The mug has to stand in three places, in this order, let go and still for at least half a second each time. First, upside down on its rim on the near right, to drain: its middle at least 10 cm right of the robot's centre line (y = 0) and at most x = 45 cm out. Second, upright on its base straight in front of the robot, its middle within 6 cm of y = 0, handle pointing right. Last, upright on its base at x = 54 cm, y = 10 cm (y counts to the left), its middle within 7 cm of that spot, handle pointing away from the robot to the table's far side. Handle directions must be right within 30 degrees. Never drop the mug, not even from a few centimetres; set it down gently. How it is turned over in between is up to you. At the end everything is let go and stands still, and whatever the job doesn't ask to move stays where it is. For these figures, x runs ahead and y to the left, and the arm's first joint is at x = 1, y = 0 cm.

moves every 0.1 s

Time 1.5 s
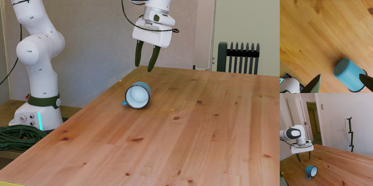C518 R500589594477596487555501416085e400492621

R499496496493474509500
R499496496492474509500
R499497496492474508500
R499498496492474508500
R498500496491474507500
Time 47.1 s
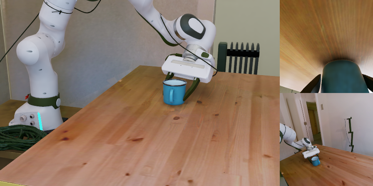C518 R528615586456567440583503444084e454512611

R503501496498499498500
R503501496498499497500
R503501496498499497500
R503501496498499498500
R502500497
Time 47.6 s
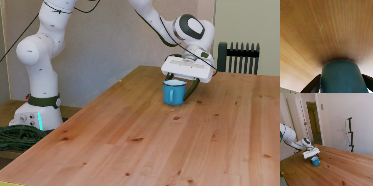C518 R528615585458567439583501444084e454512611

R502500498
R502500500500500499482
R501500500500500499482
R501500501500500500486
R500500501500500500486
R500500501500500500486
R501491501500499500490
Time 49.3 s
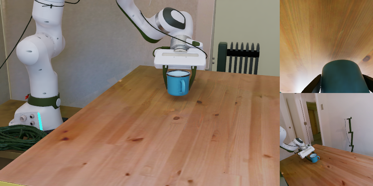C518 R533608593492567427599499487082e439502616

R501488510499472502490
R502488511499472502490
R502488511499472502490
R502488511499472502490
R503488511498472502490
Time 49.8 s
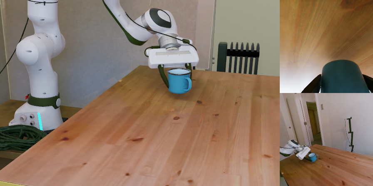C518 R535608598514568428598499519082e429497619

R504489511498473501490
R505490511498473501490
R505491511498473501490
R506491510498473501490
R506491508498473501490
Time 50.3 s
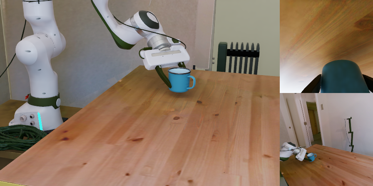C518 R536609605540568439584499554082e419494621

R507491507498473500490
R508492506498475500490
R508493505498477500490
R509494504498481500490
R510494503498484499490
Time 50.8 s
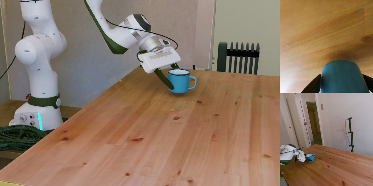C518 R536611610556568454564500577082e415494621

R510496501498488499490
R511498499499492498490
R511500498499496498490
R512502497
R513502497
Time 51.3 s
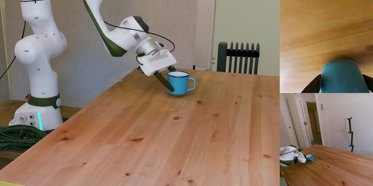C518 R536614611560568458555502583082e416494620

R514501496
R514500496
R515498496
R515500495
R515501495
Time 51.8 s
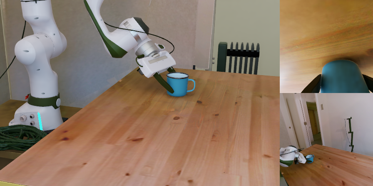C518 R535615611561568459555501584082e417494620

R515502495
R514503495
R514504495
R514504495
R514504495
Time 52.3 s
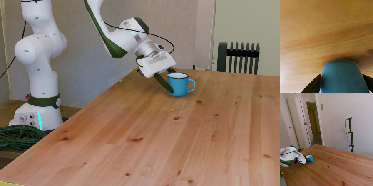C518 R536615611562567459555501584082e417494620

R514504495
R514504495
R513504496
R512504496
R510504496
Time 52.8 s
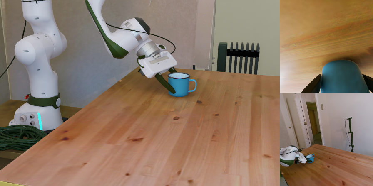C518 R537615610562567459555501583082e418494620

R509504497
R506504499
R503504500
R500500500
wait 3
R500500500500500500514
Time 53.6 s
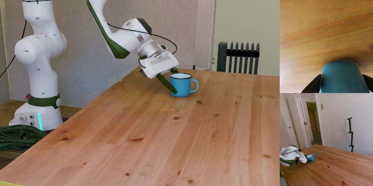C518 R538615610562567458556501583082e420494619

hold
hold
R500497500
R496490500
R492485500
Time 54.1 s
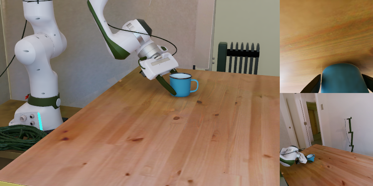C518 R538617610561568458556501583084e420495619

R484478505
R477472509
R470464516
R467458521
R467453522498498499500
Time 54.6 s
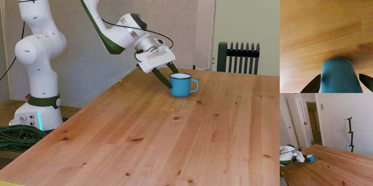C518 R533609614560568458558499582084e410493623

R468451521497497499500
R471454516497497499500
R474458511497497499500
R479471505498498499500
R484482500
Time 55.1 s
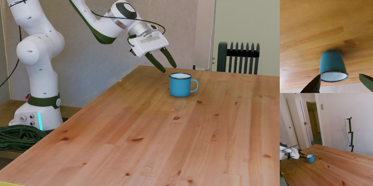C518 R527596620561567458557499582084e393493628

R487491498
R490496498
R492497499
R494496500
R496496501
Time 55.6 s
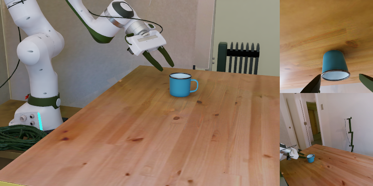C518 R525595619561567458556500583084e389494628

R498497501
hold
hold
hold
hold
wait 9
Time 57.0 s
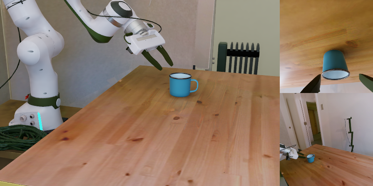C518 R524594619562567458556500583084e388494628

hold
hold
hold
R502499500
hold
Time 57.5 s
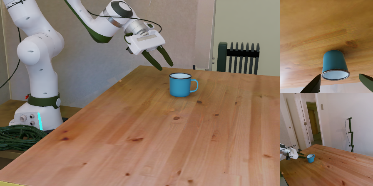C518 R524594619561567458556500583084e388494628

hold
hold
hold
hold
hold
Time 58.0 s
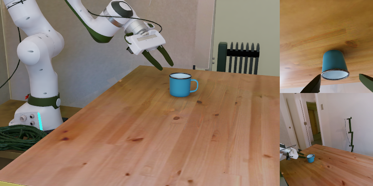C518 R525594619561567458556500583084e388494628

done
